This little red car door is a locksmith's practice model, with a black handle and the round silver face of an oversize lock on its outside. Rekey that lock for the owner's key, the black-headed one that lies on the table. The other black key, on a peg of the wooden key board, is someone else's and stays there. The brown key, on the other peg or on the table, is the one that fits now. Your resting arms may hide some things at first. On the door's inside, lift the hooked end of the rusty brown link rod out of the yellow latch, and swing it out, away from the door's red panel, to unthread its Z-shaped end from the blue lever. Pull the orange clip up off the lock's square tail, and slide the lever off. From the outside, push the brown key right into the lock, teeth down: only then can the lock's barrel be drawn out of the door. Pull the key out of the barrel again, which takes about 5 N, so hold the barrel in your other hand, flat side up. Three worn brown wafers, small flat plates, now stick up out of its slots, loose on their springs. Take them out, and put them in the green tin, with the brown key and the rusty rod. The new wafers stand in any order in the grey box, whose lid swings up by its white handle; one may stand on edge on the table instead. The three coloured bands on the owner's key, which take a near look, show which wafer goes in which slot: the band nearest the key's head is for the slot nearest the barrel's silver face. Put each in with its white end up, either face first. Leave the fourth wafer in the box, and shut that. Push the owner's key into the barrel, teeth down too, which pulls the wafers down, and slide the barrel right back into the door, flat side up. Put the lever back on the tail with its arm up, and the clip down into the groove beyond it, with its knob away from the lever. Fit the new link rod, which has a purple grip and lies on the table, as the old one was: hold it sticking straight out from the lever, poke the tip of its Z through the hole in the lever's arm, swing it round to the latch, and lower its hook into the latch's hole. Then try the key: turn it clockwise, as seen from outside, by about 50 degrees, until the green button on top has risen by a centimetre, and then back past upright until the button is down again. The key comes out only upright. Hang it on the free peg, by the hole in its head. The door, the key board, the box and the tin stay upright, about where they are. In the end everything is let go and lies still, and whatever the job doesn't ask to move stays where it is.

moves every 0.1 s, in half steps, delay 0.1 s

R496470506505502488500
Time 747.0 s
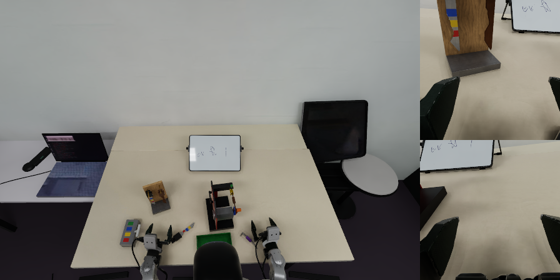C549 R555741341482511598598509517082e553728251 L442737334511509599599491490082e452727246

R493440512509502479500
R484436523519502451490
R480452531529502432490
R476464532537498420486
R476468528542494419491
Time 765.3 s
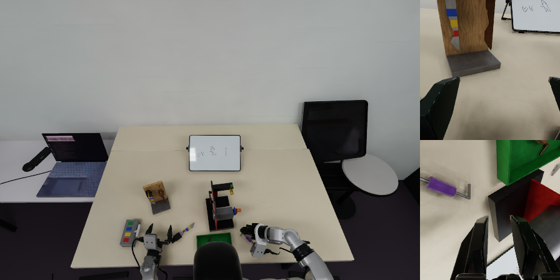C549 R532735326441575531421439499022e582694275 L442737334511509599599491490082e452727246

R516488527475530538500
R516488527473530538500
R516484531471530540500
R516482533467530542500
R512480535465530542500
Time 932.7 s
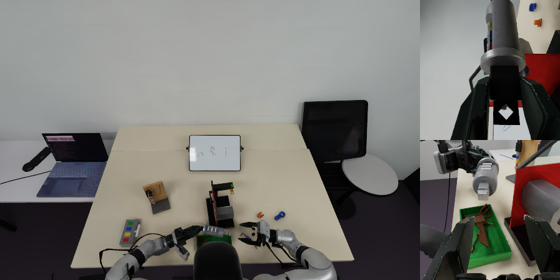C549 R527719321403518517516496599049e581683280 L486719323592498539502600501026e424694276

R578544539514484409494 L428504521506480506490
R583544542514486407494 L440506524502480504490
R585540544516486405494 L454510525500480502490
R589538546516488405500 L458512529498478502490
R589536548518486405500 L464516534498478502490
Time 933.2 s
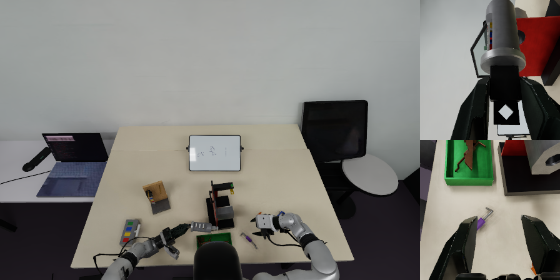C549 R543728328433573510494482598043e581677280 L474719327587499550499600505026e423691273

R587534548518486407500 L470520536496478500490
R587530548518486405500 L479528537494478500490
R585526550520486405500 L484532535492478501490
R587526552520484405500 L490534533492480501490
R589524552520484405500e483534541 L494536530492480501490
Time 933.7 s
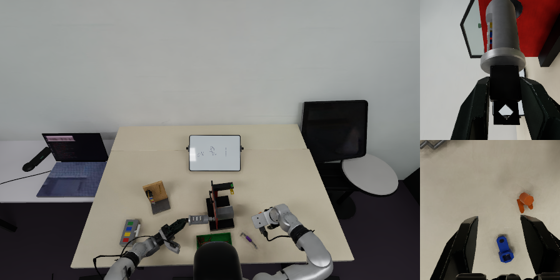C549 R560736336493599515469484594042e578678287 L471723334580498561500600503026e424694274

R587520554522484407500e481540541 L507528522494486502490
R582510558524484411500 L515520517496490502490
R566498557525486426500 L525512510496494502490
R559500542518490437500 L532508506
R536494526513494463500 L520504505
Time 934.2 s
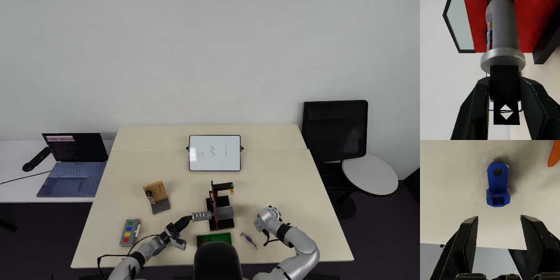C549 R576743345547584528451498587042e574685294 L475727338575500566500600500026e425698276

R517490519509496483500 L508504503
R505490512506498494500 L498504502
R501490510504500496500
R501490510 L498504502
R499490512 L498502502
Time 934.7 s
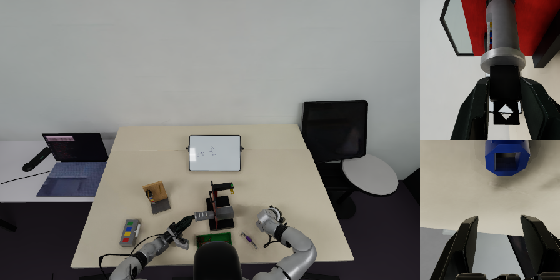C549 R579743346556577531450502587042e573687296 L477727338575500567500600500026e426699276

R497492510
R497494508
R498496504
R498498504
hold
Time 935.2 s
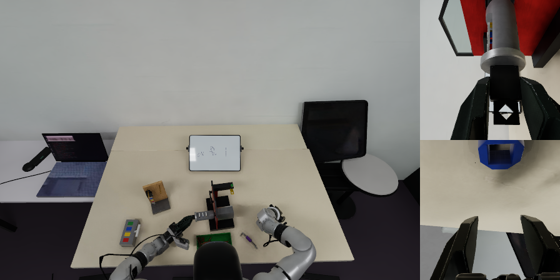C549 R579743347557576532450501587042e573687296 L477727338574501567500600499026e426699276

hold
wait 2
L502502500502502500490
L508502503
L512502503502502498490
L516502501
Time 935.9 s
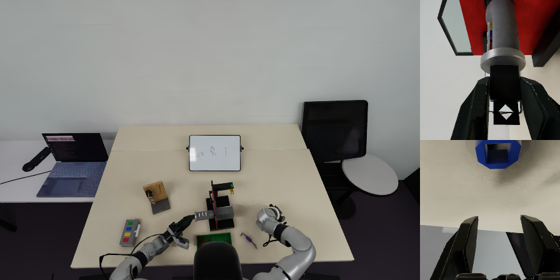C549 R579742347557576532450501587042e573687296 L477727338575500567500600500026e426699276

L514502501
L516502501
L518500501
L522498499
L522496497
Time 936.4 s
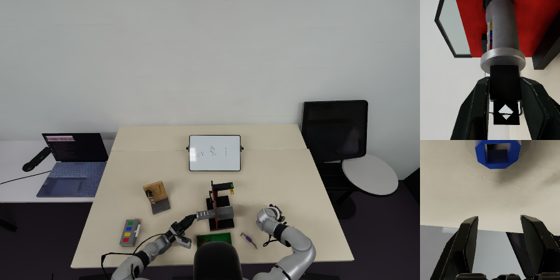C549 R579742347557576532450501587042e573687296 L479728339574500568500600500026e427701277

L500500500500500500490
L500500500
hold
hold
hold
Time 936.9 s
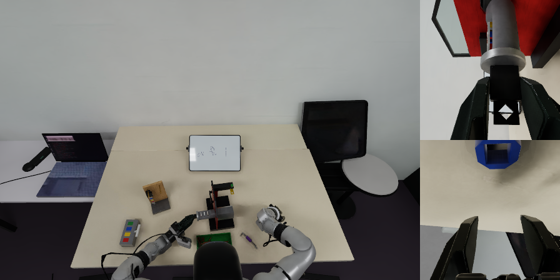C549 R579742347557576532450501587042e573687296 L479728340573501568499600499026e427701277

L504496500
L502498500
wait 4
L500496498
L498496496502504496490
L499494492
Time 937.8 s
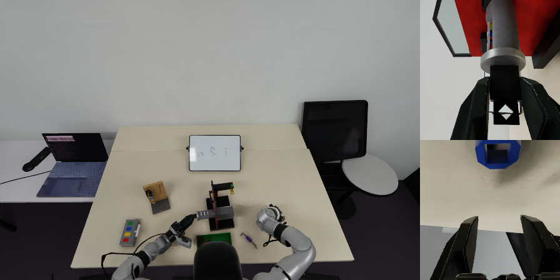C549 R579742347557576532450501587042e573687296 L479728340574500568500600500026e427701277

L499494490
L498498494
L498500496
L496502498
L496502498
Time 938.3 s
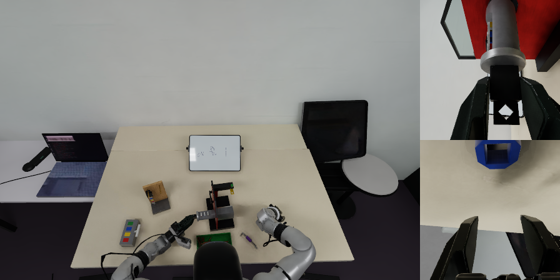C549 R579742347557576532450501587042e573687296 L479726339575498566501600501026e427700277

L496502498
hold
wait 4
L504502500
L506502500
L510502501
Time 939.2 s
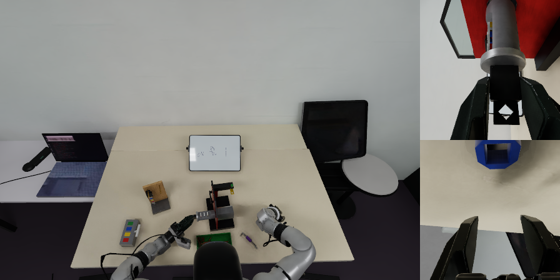C549 R579742347557576532450501587042e573687296 L479727339575499567501600501026e426700277

L516502501
L518502501
L516502501
L516500501
L516500501
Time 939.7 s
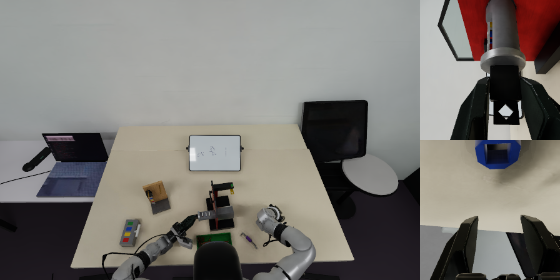C549 R579742347557576532450501587042e573687296 L481727339574499567501600500026e427701277

L514498501
L510498501
L506498500
L506498500
L506500500
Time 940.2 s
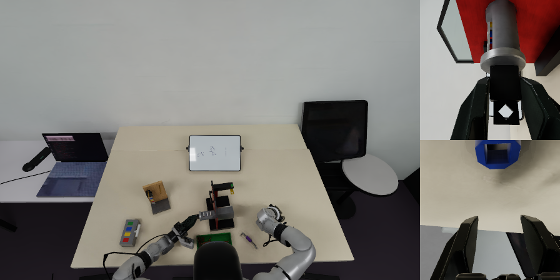C549 R579742347557576532450501587042e573687296 L482727339574499567501600500026e427702277

L504500500
hold
hold
L506500502
L512500503
L514502503
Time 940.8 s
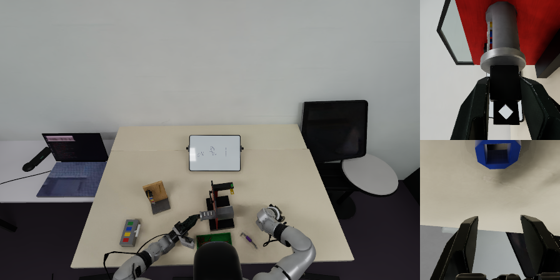C549 R579742347557576532450501587042e573687296 L483727339575499566501600501026e428702278

L514502503
L516502501
L514502501
L514500501
L516500503
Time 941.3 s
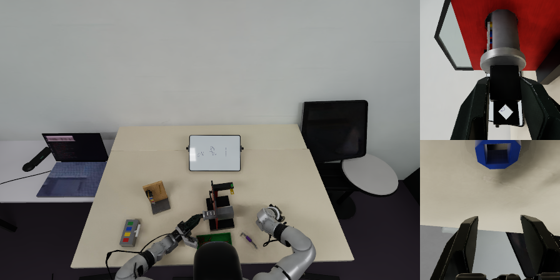C549 R579742347557576532450501587042e573687296 L486727340575498566501600501026e429704279

L514500503
L514500501
L514500501
L514500501
L516500503
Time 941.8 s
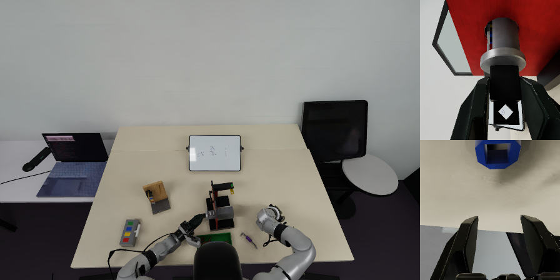C549 R579742347557576532450501587042e573687296 L489727340575499566501600501026e430705279

L516500503
L514500503
L514500503
L516500501
L514500503
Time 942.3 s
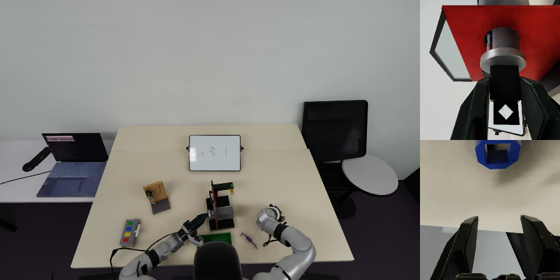C549 R579742347557576532450501587042e573687296 L493727340575499566502600500026e431706281

L514500503
L514500503
L514500503
L514498503
L516498503
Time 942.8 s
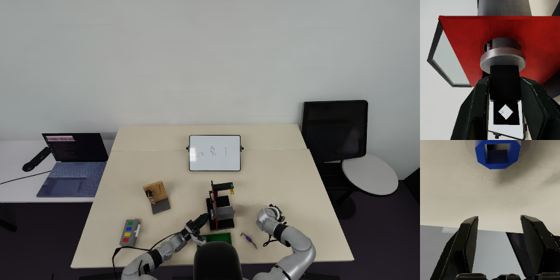C549 R579742347557576532450501587042e573687296 L495727341575499566502600500026e432707282

L516498503
L516498503
L516496503
L514496503
L500500500
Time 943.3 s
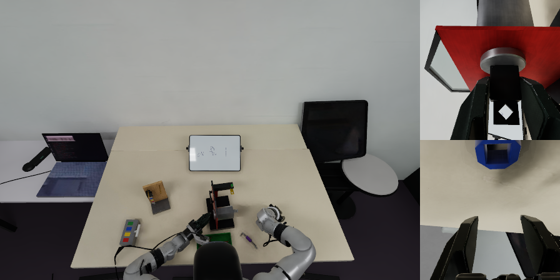C549 R579742347557576532450501587042e573687296 L498727341575499567502600500026e433708282

L500500500
hold
hold
R479500483500498504500
R456498465498498506500
R435498456497498508500
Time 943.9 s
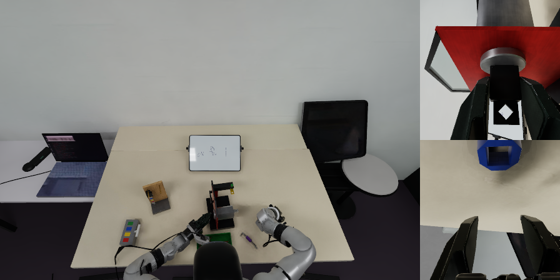C549 R577742346556577532450501587042e573687296 L498727341574499567501600500026e433709282

R429498455497500508500
R436498464497500508500
R444500470497498508500
R469500482
R487500491e493492508
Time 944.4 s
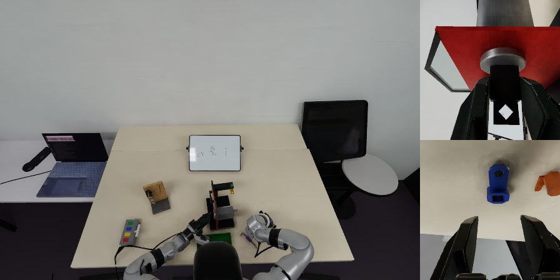C549 R564742338551580530450500586042e572688298 L498727341574499567501600500026e433709282

R498500498e496492506
R500504494
R501508492
R500506494
R498504496
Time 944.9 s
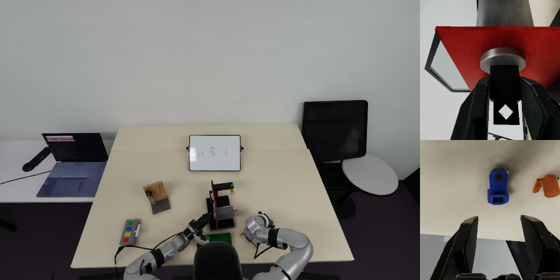C549 R564741338551580530450500587042e571687298 L498727341574499567501600500026e433709282

hold
hold
hold
hold
R508514507
R515528511
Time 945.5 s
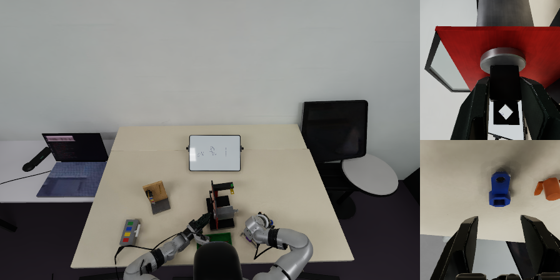C549 R563742337551581530450500586042e571687298 L498727341574499567501600500026e433709282

R519534515
R519530513
R515522511500502500495
R513518509498502500495
R512514507
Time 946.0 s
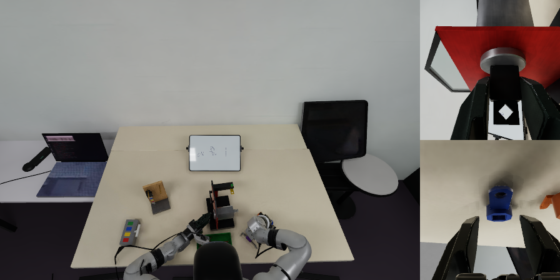C549 R566748339551581530449500586039e571690298 L498727341574499567501600500026e433709282

R512514507
R510508505
R504504504
hold
hold
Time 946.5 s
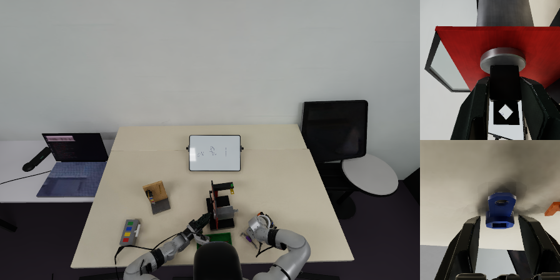C549 R568751340551581529449501586038e570691298 L498727341574499567501600500026e433709282

hold
R502498500502502502463
R502498500502502502463
R502498500502500500476
R502498500500500500476
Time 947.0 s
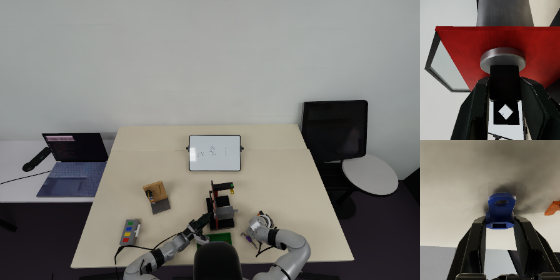C549 R568751340551581529450500586025e570691298 L498727341574499567501600500026e433709282

R502498500500500500476
R500472500
R498446500500502504490
R480438501490512529490
R460450497480522555490
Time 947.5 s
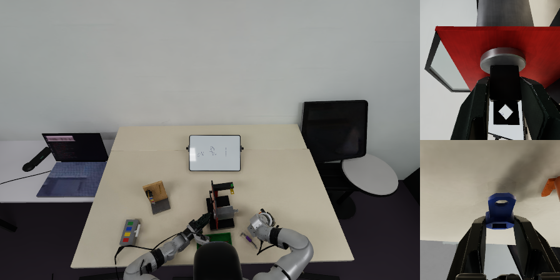C549 R568745341550582529451499587025e572688297 L498727341574499567501600500026e433709282

R438464500475528576490
R428468503476530587490
R417474508478526591490
R413472512482524593490
R417476512482518587490
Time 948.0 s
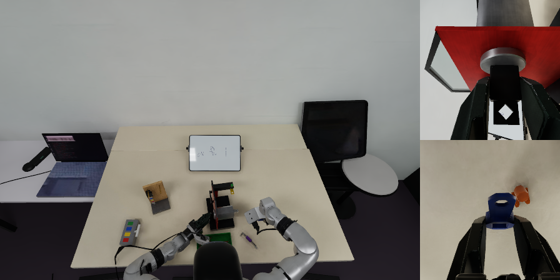C549 R557738341503600507473495596025e573683296 L498727341574499567501600500026e433709282

R417476512484514583490
R427472513485510575490
R433470514487508569490
R445470512490504557490
R455472509493502548490
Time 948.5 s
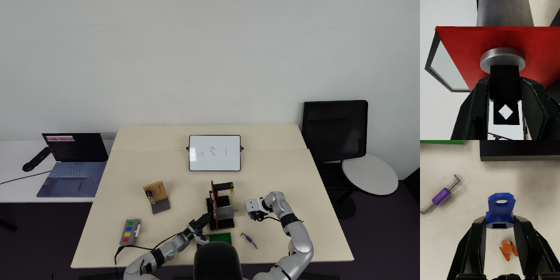C549 R542735343451587497486496599025e571688298 L498727341574499567501600500026e433709282

R463472508493500542490
R465472508493500540490
R469470508493500538490
R472470506492500536490
R478474505494498530490
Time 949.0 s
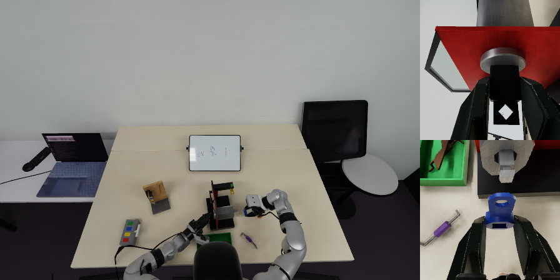C549 R535731344429570492488500599025e568691301 L498727341574499567501600500026e433709282

R482478503496498524490
R478480503499498516490
R470484500499498512490
R474492498499498508490
R480492499
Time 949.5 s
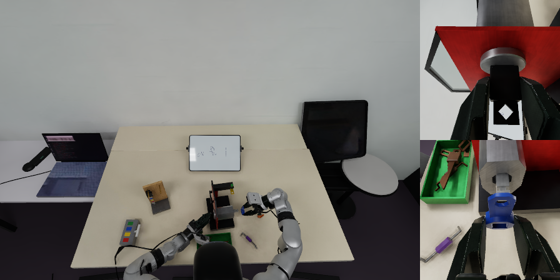C549 R532728344421561489487502599025e565693303 L498727341574499567501600500026e433709282

R490494499
R494496500
R496496500
R496496500
R496496500
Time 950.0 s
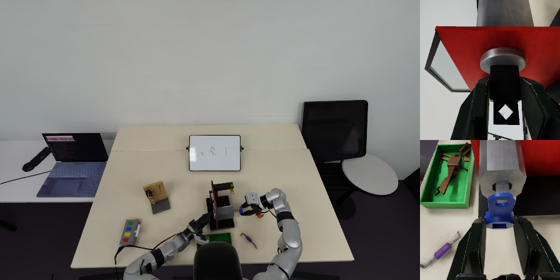C549 R530727344421560489487502599025e566693303 L498727341574499567501600500026e433709282

hold
hold
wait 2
R500498504
R497498510504500500490
R497500508
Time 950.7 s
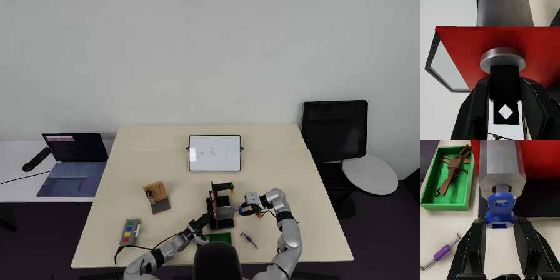C549 R530727344420559489487501599025e565693303 L498727341574499567501600500026e433709282

R498502504
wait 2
R496502500
R492504497502498500490
R488502497
R488502497
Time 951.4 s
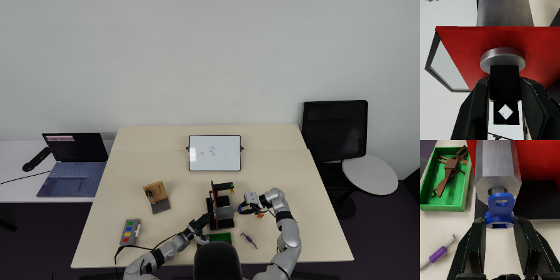C549 R529727345420559489486499599025e565693303 L498727341574499567501600500026e433709282

R488500499
R486502497
R484502497
R484502497
R488502497
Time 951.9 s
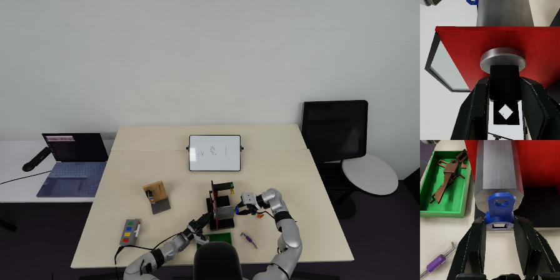C549 R526727345420559489486499599025e565692303 L498727341574499567501600500026e433709282

R488502497
R488502497e502488502
R488502497e500486502
R494502498
R496502498
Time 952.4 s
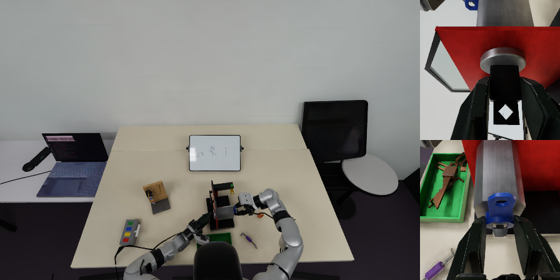C549 R523727344420559490486499599025e566691303 L498727341574499567501600500026e433709282

hold
hold
R498502500498500500514
R498500500498500500511
R498500500498500500509
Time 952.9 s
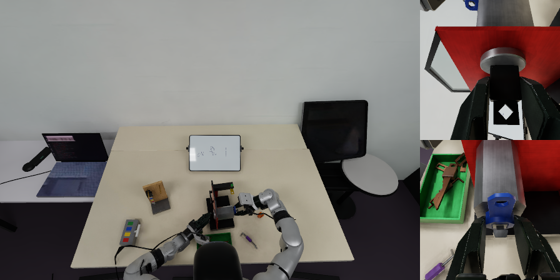C549 R523727344420559490487499599030e566691303 L498727341574499567501600500026e433709282

hold
hold
hold
R522498503
R548498507
R556502508513494493500
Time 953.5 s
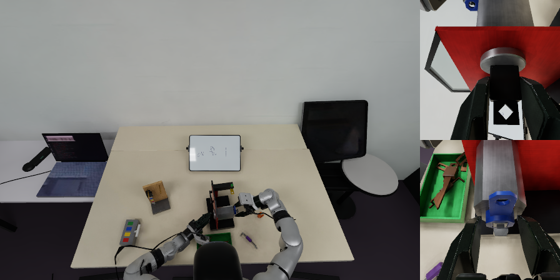C549 R524727344420559489486500599035e566691303 L498727341574499567501600500026e433709282

R550508503523490484500
R544516495540478467500
R543522489551470453500
R539526487558462442500
R537526486558458438500
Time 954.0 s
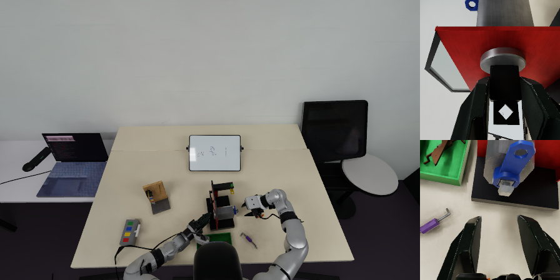C549 R535729345434575497472480594035e569688300 L498727341574499567501600500026e433709282

R537528488554458436494
R537528490550460435494
R532524494544466443495
R530520496537470450500
R530516498533472454500
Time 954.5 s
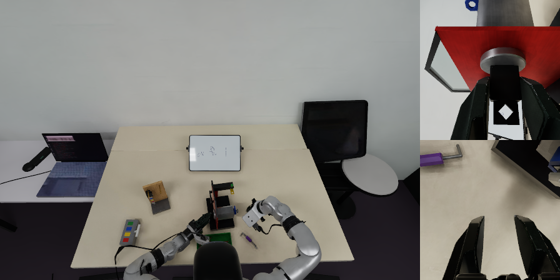C549 R541733343470594516436468570029e575681294 L498727341574499567501600500026e433709282

R532514500531472454500
R536516502534468448500
R540516503536464442500
R544518503538458436500
R548522503538452434500
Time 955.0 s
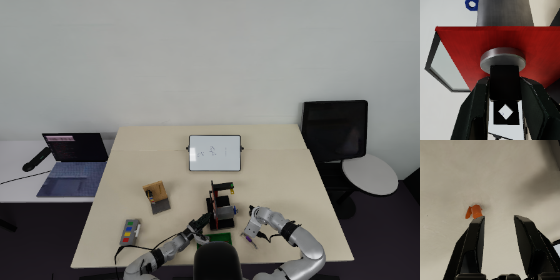C549 R547736342498594534412482544029e576680291 L498727341574499567501600500026e433709282

R542518503532456442500
R536514502527464452500
R522508503516478471500
R516504501509490487500
R510502501502498494500
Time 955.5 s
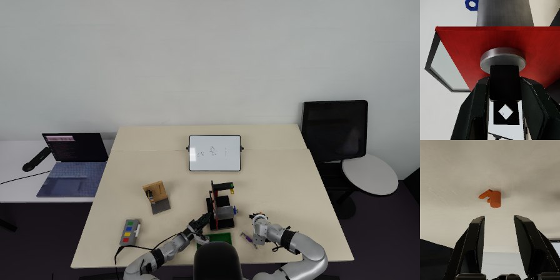C549 R553739342515583553402507518029e577681289 L498727341574499567501600500026e433709282

R508502499
R506504498
R504504498
R504502500
hold
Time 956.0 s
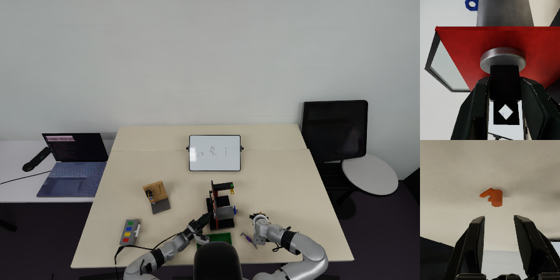C549 R553739342516583554402508517029e578681289 L498727341574499567501600500026e433709282

hold
hold
R503516508
R507530518500504502500
R510534525
R512528525502506500500
